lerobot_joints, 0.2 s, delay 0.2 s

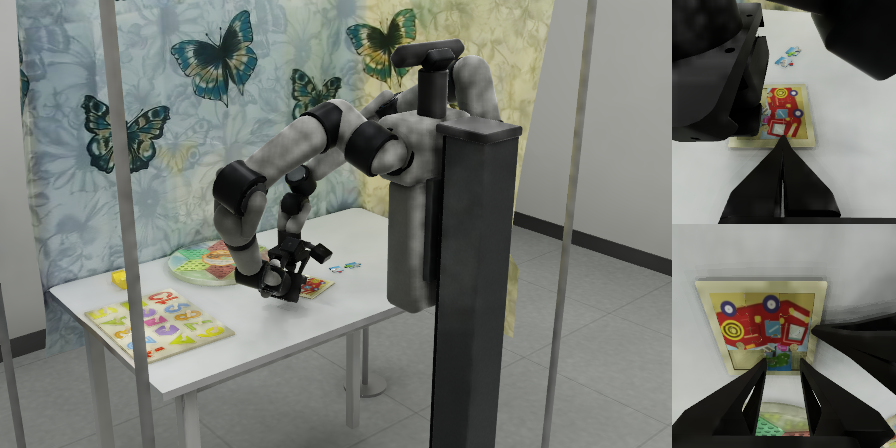R joints -68 -1 -96 -72 -40 -32 -52, 337 107 16, 0 -1 -100, -36 93 -1, 40. L joints -23 76 -73 -111 22 -20 -14, 281 127 16, 31 -79 -53, -94 -35 -3, 0. Camera -1113 1165 818, 72 -60 -34, -64 -77 0
{"right_j1.pos": -67.6, "right_j2.pos": -1.3, "right_j3.pos": -95.9, "right_j4.pos": -71.5, "right_j5.pos": -39.6, "right_j6.pos": -32.1, "right_j7.pos": -51.8, "right_grip.pos": 44, "left_j1.pos": -23.2, "left_j2.pos": 76.3, "left_j3.pos": -73.5, "left_j4.pos": -110.7, "left_j5.pos": 22.0, "left_j6.pos": -20.2, "left_j7.pos": -14.1, "left_grip.pos": 0}

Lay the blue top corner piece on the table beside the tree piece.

{"right_j1.pos": -67.1, "right_j2.pos": -1.3, "right_j3.pos": -96.3, "right_j4.pos": -71.2, "right_j5.pos": -40.3, "right_j6.pos": -32.1, "right_j7.pos": -51.1, "right_grip.pos": 24, "left_j1.pos": -22.8, "left_j2.pos": 76.1, "left_j3.pos": -74.0, "left_j4.pos": -109.8, "left_j5.pos": 21.4, "left_j6.pos": -18.3, "left_j7.pos": -14.6, "left_grip.pos": 0}
